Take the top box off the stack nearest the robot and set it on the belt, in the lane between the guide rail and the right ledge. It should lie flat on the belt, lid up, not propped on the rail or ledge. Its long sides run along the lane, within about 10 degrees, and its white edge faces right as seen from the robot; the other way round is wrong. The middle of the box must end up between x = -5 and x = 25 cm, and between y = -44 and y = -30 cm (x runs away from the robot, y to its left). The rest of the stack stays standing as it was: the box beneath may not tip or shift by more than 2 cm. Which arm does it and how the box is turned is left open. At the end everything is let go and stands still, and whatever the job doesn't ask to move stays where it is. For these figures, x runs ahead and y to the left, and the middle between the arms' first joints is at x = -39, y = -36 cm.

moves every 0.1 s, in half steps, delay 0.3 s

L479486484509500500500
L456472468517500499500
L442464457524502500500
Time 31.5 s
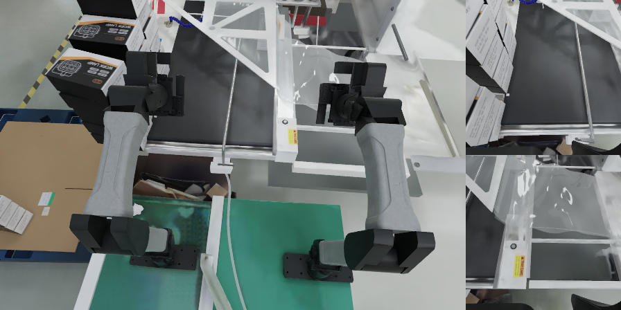C559 R570649367505569573600499494075 L456649374506568573600499493074

L439466456527504500500
L442474463525508501500
L445484473522510500500
L441494484522512500500
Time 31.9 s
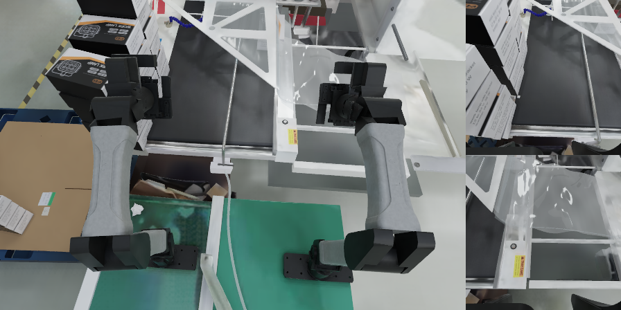C559 R570649367505569573600499494075 L446642367502558582600499499074

L439498494522512500500
L440500500522512500500
L438500510522514500500
L436500515522516500500
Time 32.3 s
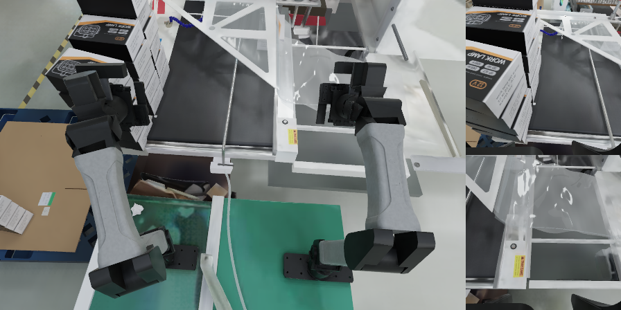C559 R570649367505569573600499494075 L432638362498547588600499503074

L436502519521514501500
L432506526518516500500
L429510527513516500500
L428510526513514500500
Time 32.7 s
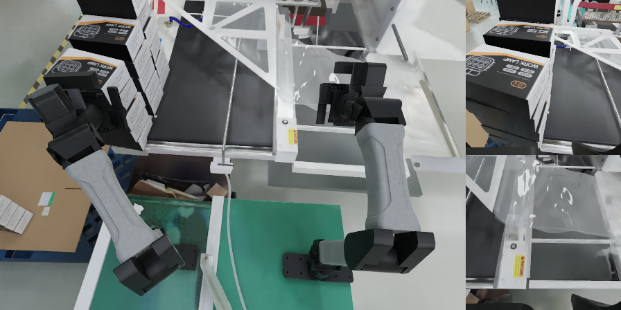C559 R570649367505569573600499494075 L419637362497536593600498504074

L426508526512512501500
L426498526512512503500
L425492525513512505500
L421492525513512505500
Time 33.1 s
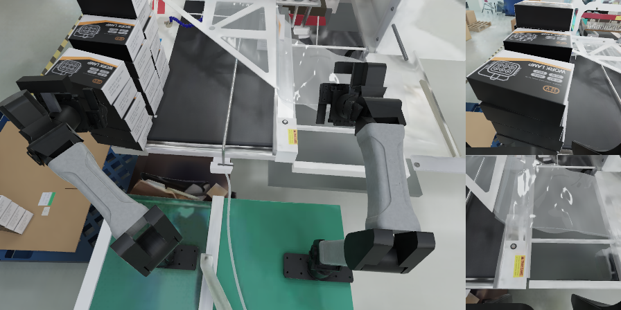C559 R570649367505569573600499494075 L406639364499531595600496502074

L421494525513512505500
L423496524511510504500
L421498525511510504500
L419498525508510503500
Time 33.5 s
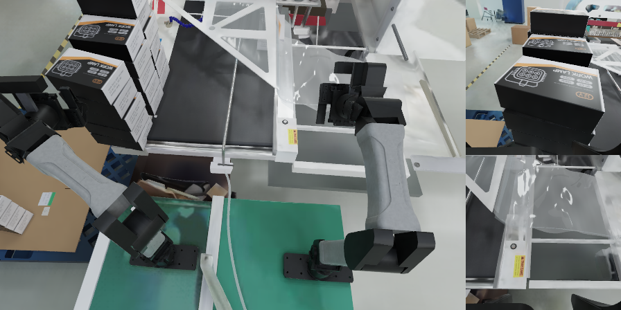C559 R570649367505569573600499494075 L392638367501526597600497500074

L421500525508510503500
L420502527508508503500
L421506529507508501500
L422506531507508501500
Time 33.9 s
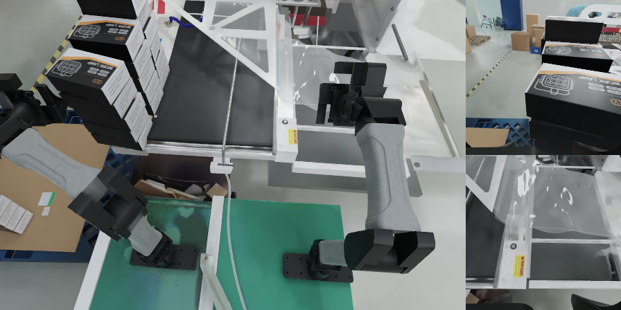C559 R570649367505569573600499494075 L378637371502522598600498498074

L424508541506508499500
L431510546505506497500
L439512549505506496500
L459514535504504494500
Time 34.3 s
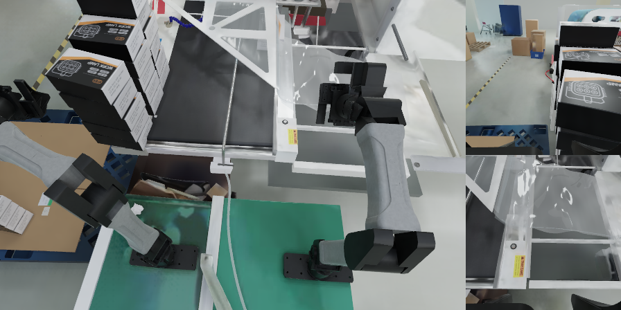C559 R570649367505569573600499494075 L365637376504518598600500496074

L485514538501504493500
L502514541501504493500
L505510548500504496500
L502516546
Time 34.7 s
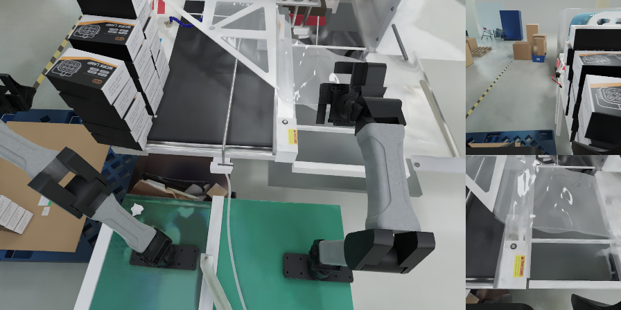C559 R570649367505569573600499494075 L356637381504516599600501496074

L494520538497500495500
L491524531497498493500
L490524529497498493500
L493524528497498493500
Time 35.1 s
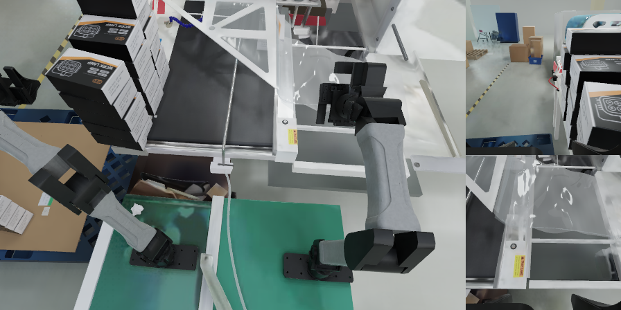C559 R570649367505569573600499494075 L359636387507515599600502493074

L494524529497498493500
L495524527497500495500
L492524521497500495500
L492524515497500495500
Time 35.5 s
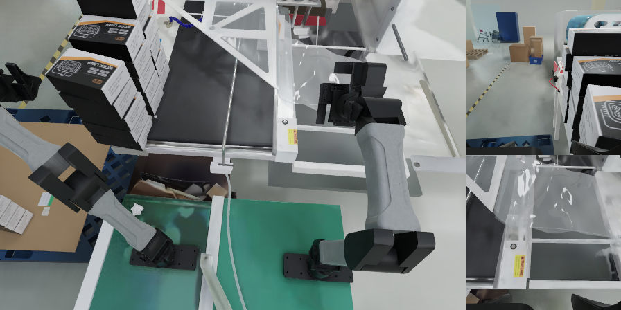C559 R570649367505569573600499494075 L358636390506515599600501493074

L493524512497498493500
L492524511497498493500
L492524511497498495500
L495522509
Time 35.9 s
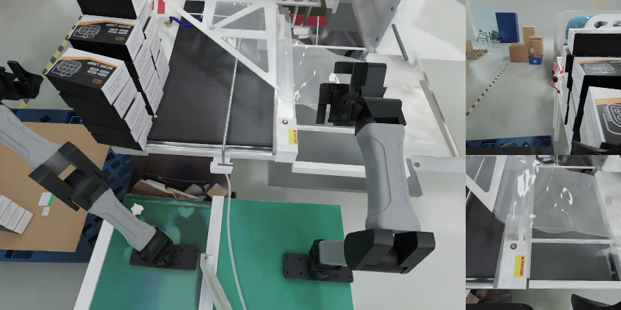C559 R570649367505569573600499494075 L358636391507515599600501493074

L497516508
L500508504
L500506500
L500506500
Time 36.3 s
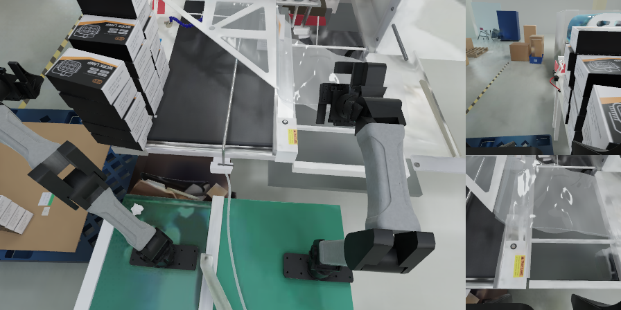C559 R570649367505569573600499494075 L357638392506515599600499494074

L499506498
L499506498
L500506500
L502504499
L501502497
L499502498
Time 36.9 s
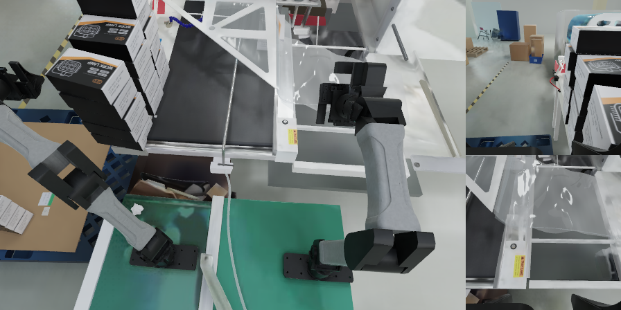C559 R570649367505569573600499494075 L357638392506515599600499494074

L500498500
hold
hold
L516498501
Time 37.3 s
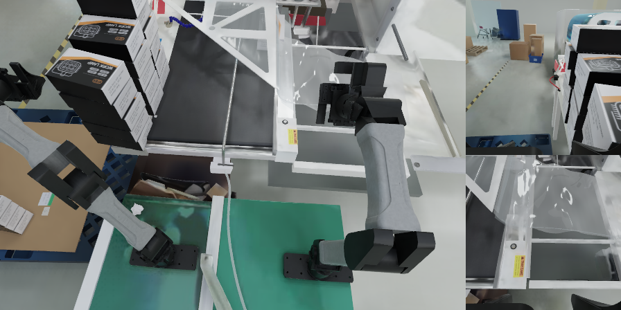C559 R570649367505569573600499494075 L357639392506516599600498494074

L531498501
L546496503
L558476501
L560450500507500510500
L558442497510500511500
L540446496510500511500
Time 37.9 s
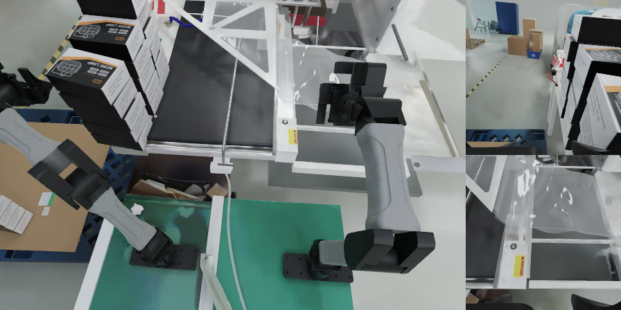C559 R570649367505569573600499494075 L362646394507519598600493494074

L531454496508502507500
L515460471507502510500
L503464441506504513500
L494466414505504515500
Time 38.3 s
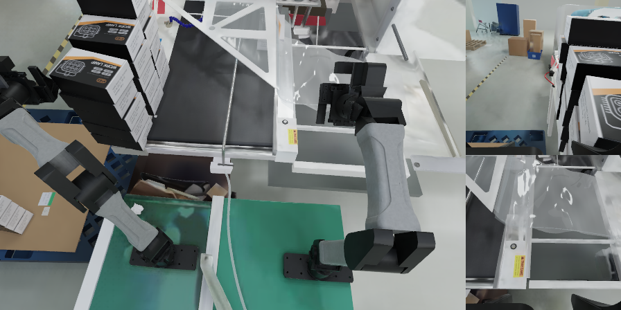C559 R570649367505569573600499494075 L366643394506518598600496495074

L496466427505504515500
L520470426505504524500
L547476427505506533500
L556476436504508536500
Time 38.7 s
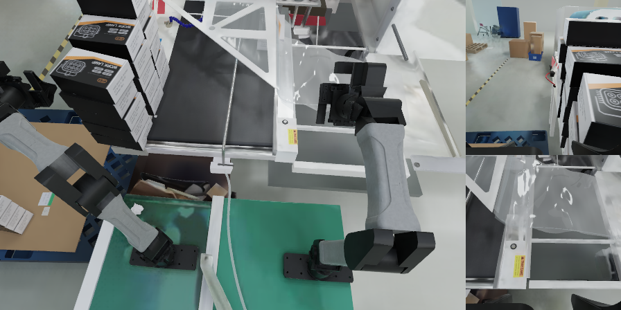C559 R570649367505569573600499494075 L363642385503517599600499497074

L566464444506504546500
L572462452508500554500
L563472465506498546500
L561468475508496549500
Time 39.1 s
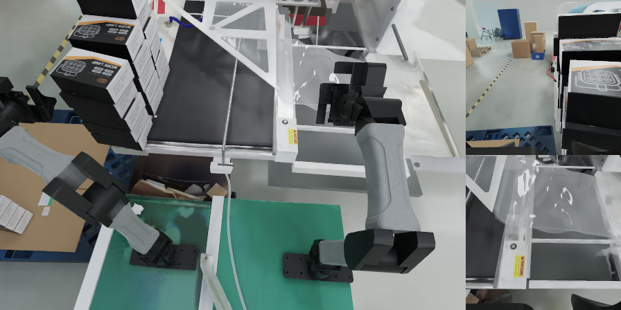C559 R570649367505569573600499494075 L369642376503517599599511495074

L564468481509494556500
L554478483506494546500
L559472480506492550500
L559466479506488555500
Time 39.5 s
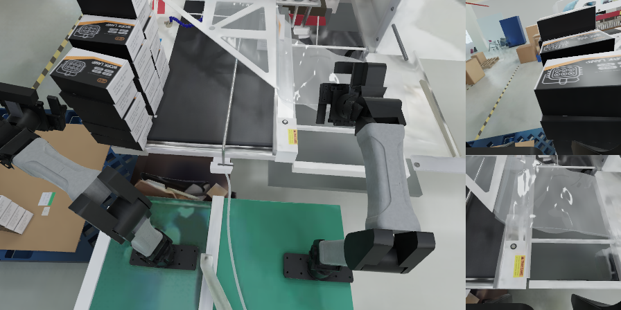C559 R570649367505569573600499494075 L381642370499516599596529497074

L552476479505490547500
L558474481504488549500
L557476480503484552500
L547486482500486542500
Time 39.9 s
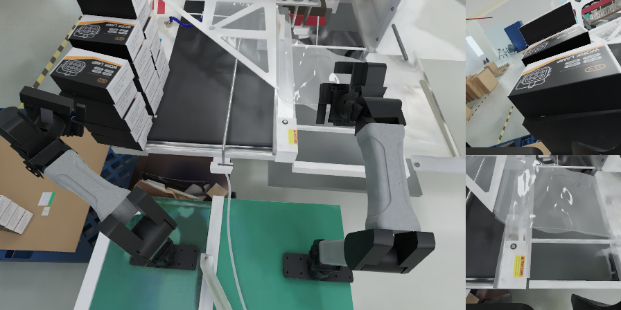C559 R570649367505569573600499494075 L393642368494514599588547498074

L551484478499484545500
L551484476498478547500
L542498477496480537500
L546496476495476540500
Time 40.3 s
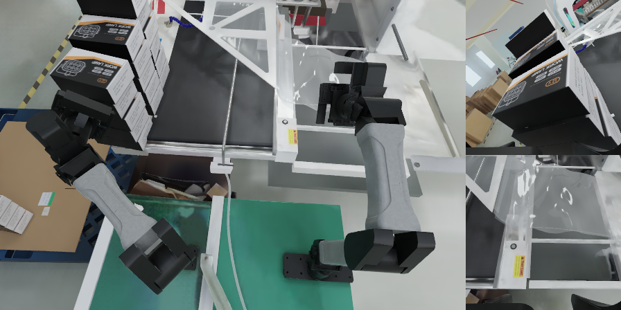C559 R570649367505569573600499494075 L403639367488511599576565502074

L540498472492468544500
L533506476492474535500
L528504471489468536500
L522500467489456541500
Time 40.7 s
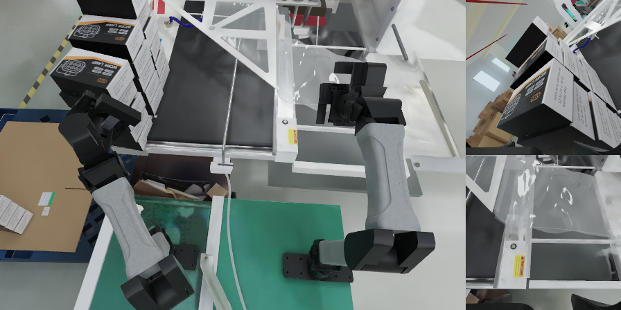C559 R570649367505569573600499494075 L416638366482508598562578505074

L546504476486456544500
L543504473485448547500
L514494478487436546500
L505486487489432543500
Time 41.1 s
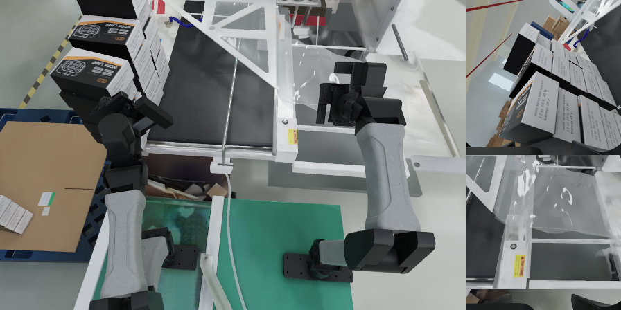C559 R570649367505569573600499494075 L430639367477508597546588503074

L493480503491430537500
L490470516494432534500
L484454532501434526500
L481446544506436522500
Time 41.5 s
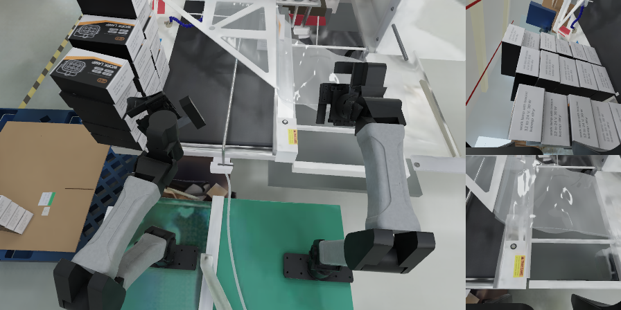C559 R570649367505569573600499494075 L438644370454511588523597500074

L479452554506442517500
L478460551506448513500
L475464541504456509500
L479466517504470505500
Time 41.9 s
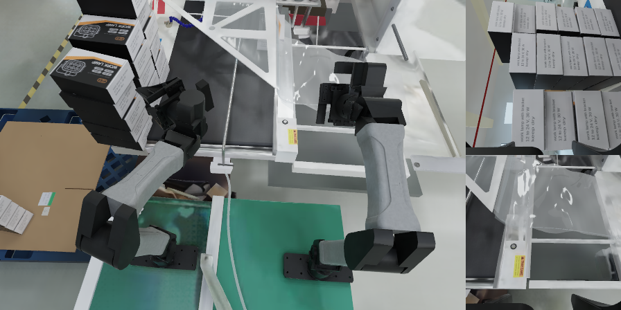C559 R570649367505569573600499494075 L438643381430506571508600500074

L484468512504476503500
L486472513504478503500
L488478521502480504500
L490486520498482505500
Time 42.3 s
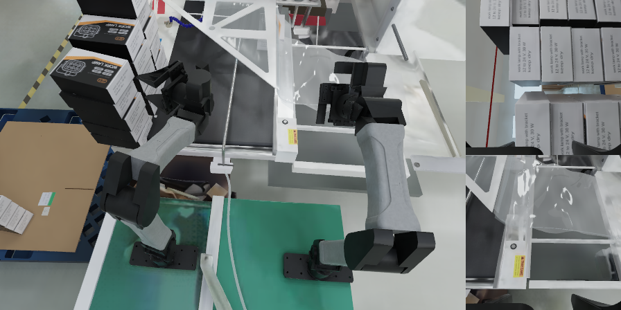C559 R570649367505569573600499494075 L436641388418503558504600501074

L489486514497484504500
L490480511499486503500
L490478511501488502500
L490480511499488503500
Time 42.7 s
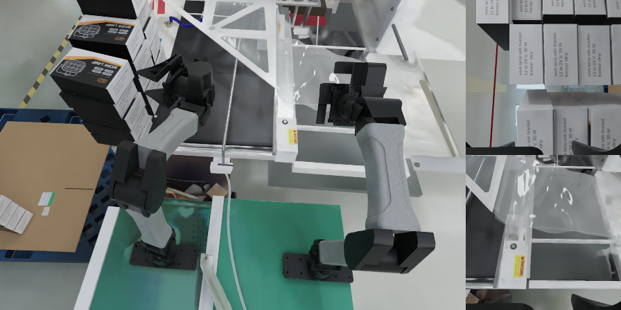C559 R570649367505569573600499494075 L435641392414501550502600500074

L490486511499488503500
L492486506499492503500
L494486501501494502500
L495482498
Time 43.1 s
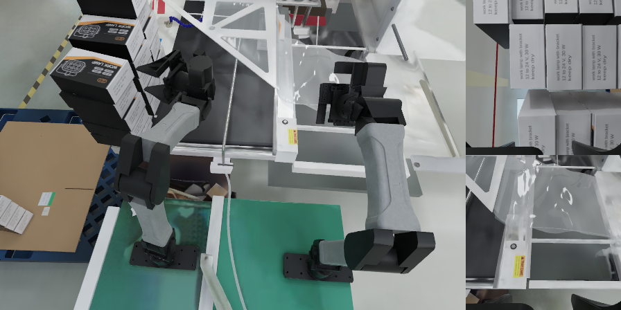C559 R570649367505569573600499494075 L435640394411501546501600500074

L495484498
L495484498
L496486500
L496488500
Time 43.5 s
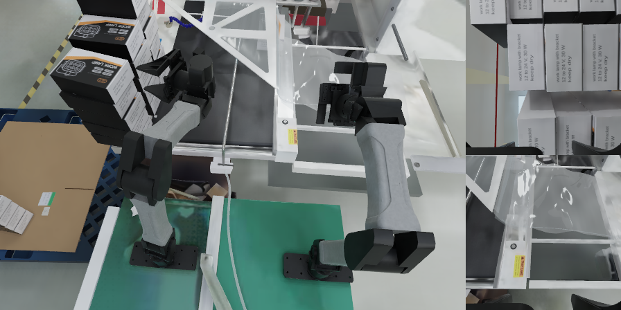C559 R570649367505569573600499494075 L435640395411500545500600500074

L496492500
L497496499
hold
hold
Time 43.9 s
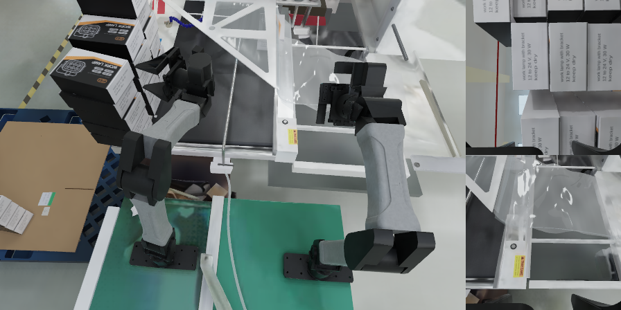C559 R570649367505569573600499494075 L434638395410500544500600501074

hold
L483498501500498500500
L470498501500496500500
L463496502
L467498505
L476498509497502499500
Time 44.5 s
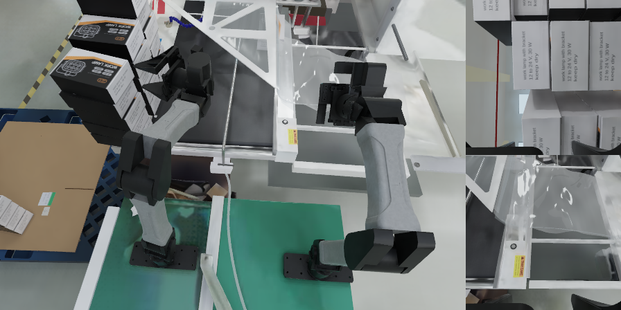C559 R570649367505569573600499494075 L432638394409500542500600501074

L484498512
L484498512
L485504511
L485506511
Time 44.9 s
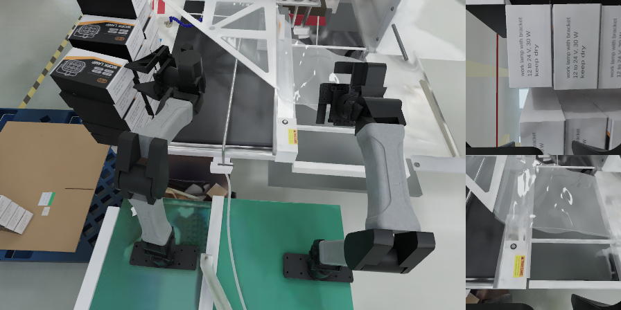C559 R570649367505569573600499494075 L427637394408500539500600500074

L487506511
L489506510
L495506509
L497506508
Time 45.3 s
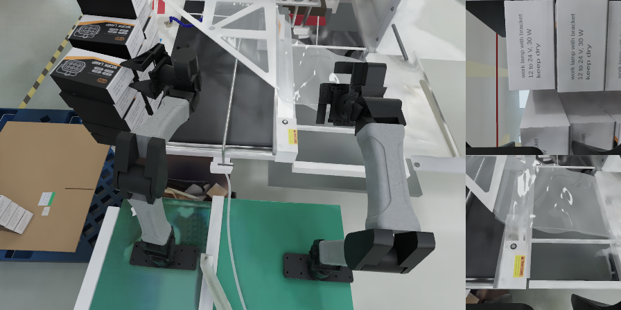C559 R570649367505569573600499494075 L424637395408500539500600500074

L497506508
L497506508
L497506508500506500472
L497506508500506500472
L498506505500504500484
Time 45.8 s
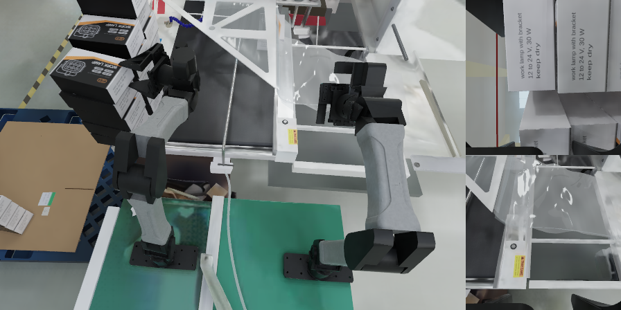C559 R570649367505569573600499494075 L423637395408500539500600500074

L498506505500504500486
L498506505500504500486
L498506505500504500486
L498506505
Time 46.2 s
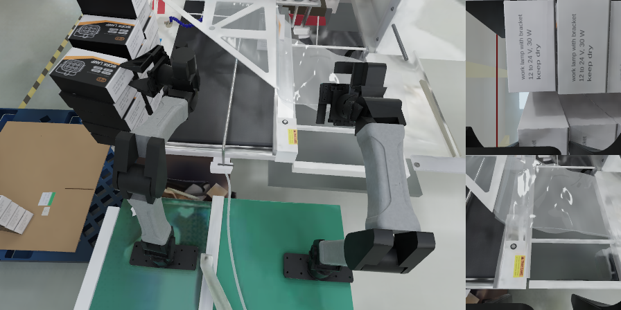C559 R570649367505569573600499494075 L423637395408500540500600500061

L498506505
L497506504
L499504503
L498504501
L500504500
hold
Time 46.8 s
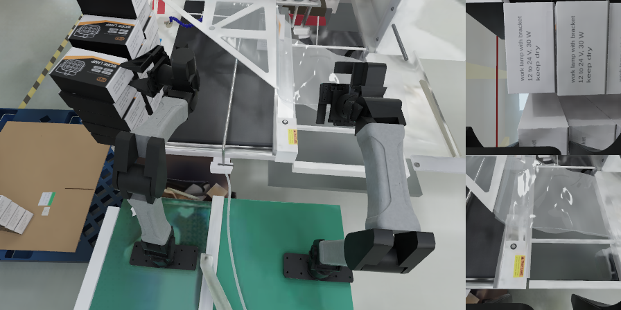C559 R570649367505569573600499494075 L423637396409500541500600500061

hold
L501494497
L505482496
L519472480500508500490
L532462465500514500490
L549460441500522500490
L564458425500524500490
L563458423503522501490
L563458423504520500490
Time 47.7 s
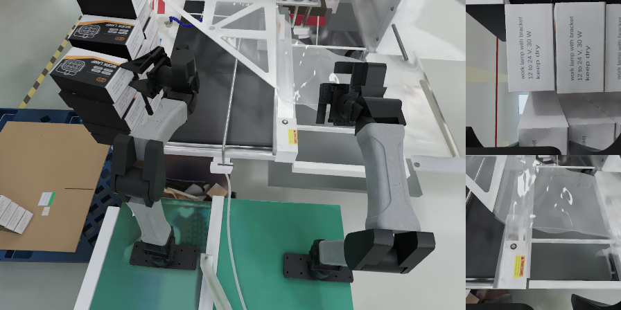C559 R570649367505569573600499494075 L425637394412501547500600499060

L561462424504520500490
L566466420503522501490
L548466437504514500490
L548468439504512500490
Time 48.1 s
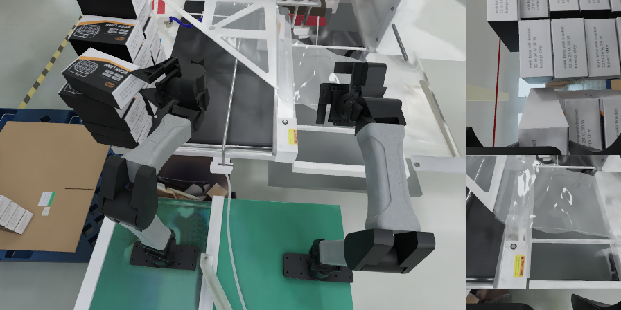C559 R570649367505569573600499494075 L436635385421501561500600498060

L553470439503514501490
L566474429502518504490
L548472439503512501490
L542470440503510501490
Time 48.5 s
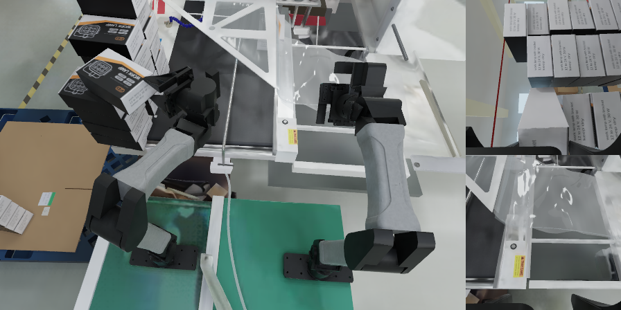C559 R570649367505569573600499494075 L446635379430501571500600498060

L544472439503510501490
L558476432503516501490
L572484437501520502490
L571488444501520502490
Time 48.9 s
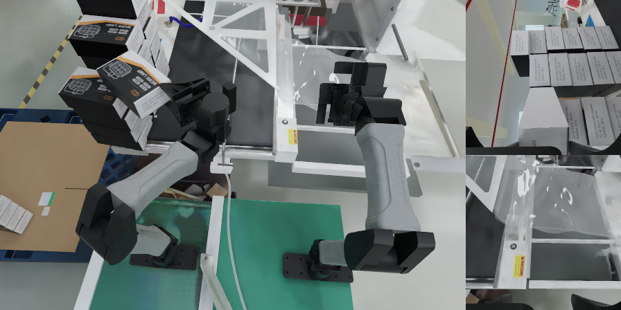C559 R570649367505569573600499494075 L457634373441501581500600498060

L564494449501518502490
L563502456501518502490
L563504461502518499490
L566504466505518497490
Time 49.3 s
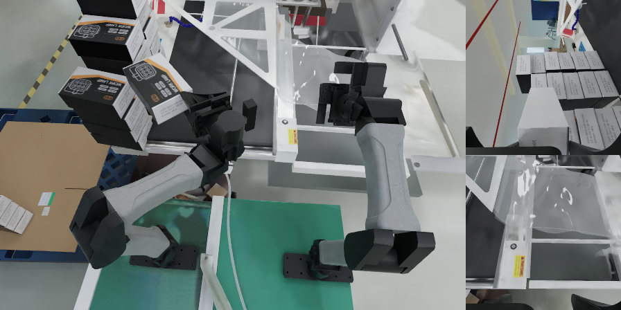C559 R570649367505568573600499494075 L472636367458501591498600498060

L543496475505510496490
L548504484505512496490
L555508489503514496490
L571516491505522496490
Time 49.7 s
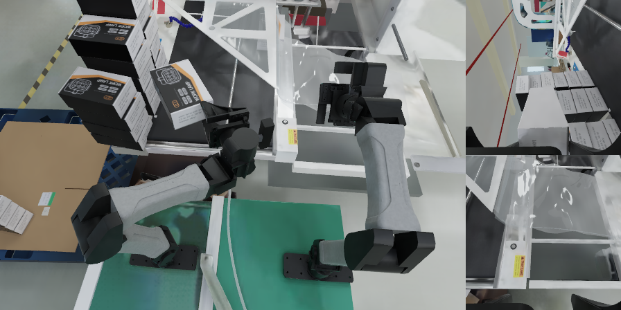C559 R570649367505568573600499494075 L484640364472502596497600497060

L555508489503516496490
L555508494505516496490
L556506497505516493490
L569514500505522493490
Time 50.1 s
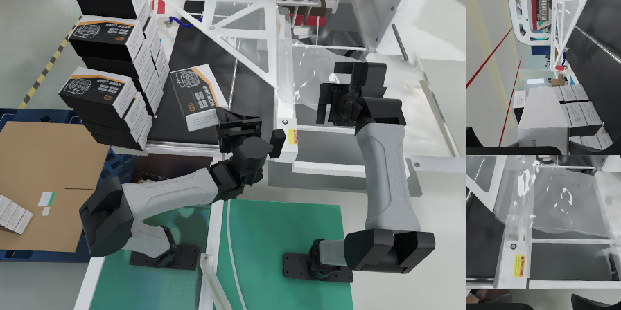C559 R570649367505568573600499494075 L494646364484503599495600496060

L554506496505516496490
L553508499505518493490
L556508502506518490490
L567516506506522490490
